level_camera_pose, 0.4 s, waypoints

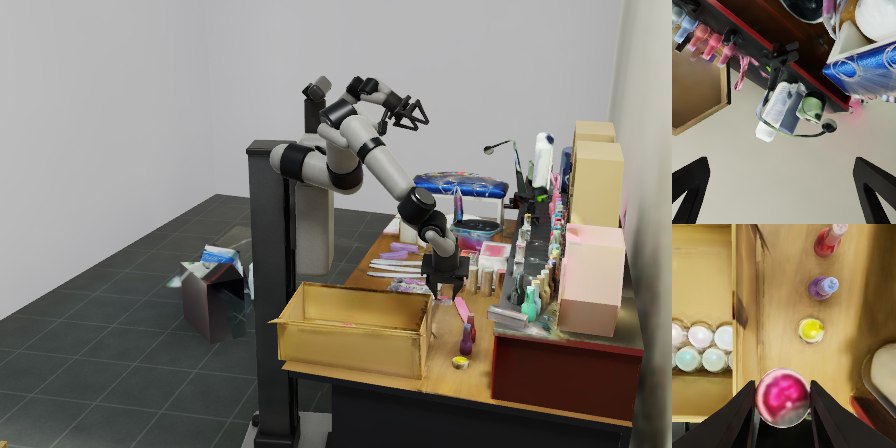R 244 709 1474, 7 96 26, 98 -1 -21, 34. L 259 481 2213, 79 61 -7, -24 41 88, 89. Base. Camera 890, 0 34 94, 100 0 0
R561677619507596526598499479034 L565620803579561493476541588089 B500500500

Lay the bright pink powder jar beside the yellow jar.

R566687617507596527598499479028
